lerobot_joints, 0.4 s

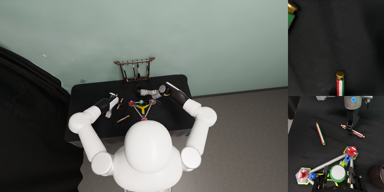R joints 86 32 -99 -72 54 13 53, 479 15 167, -5 74 -67, 100 8 2, 46. L joints -89 33 124 -63 73 -40 -2, 541 234 15, 23 -12 -97, 44 90 -1, 28. Camera 0 -2 1267, 44 0 -90, -5 -100 -2
{"right_j1.pos": 85.6, "right_j2.pos": 32.2, "right_j3.pos": -98.9, "right_j4.pos": -71.9, "right_j5.pos": 53.9, "right_j6.pos": 12.6, "right_j7.pos": 52.6, "right_grip.pos": 66, "left_j1.pos": -88.8, "left_j2.pos": 33.1, "left_j3.pos": 124.0, "left_j4.pos": -63.5, "left_j5.pos": 73.2, "left_j6.pos": -40.4, "left_j7.pos": -1.6, "left_grip.pos": 40}

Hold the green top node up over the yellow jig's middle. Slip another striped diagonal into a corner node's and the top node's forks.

{"right_j1.pos": 85.4, "right_j2.pos": 32.3, "right_j3.pos": -99.0, "right_j4.pos": -72.1, "right_j5.pos": 53.8, "right_j6.pos": 12.6, "right_j7.pos": 52.3, "right_grip.pos": 68, "left_j1.pos": -88.7, "left_j2.pos": 33.1, "left_j3.pos": 124.0, "left_j4.pos": -63.5, "left_j5.pos": 73.2, "left_j6.pos": -40.4, "left_j7.pos": -1.7, "left_grip.pos": 39}
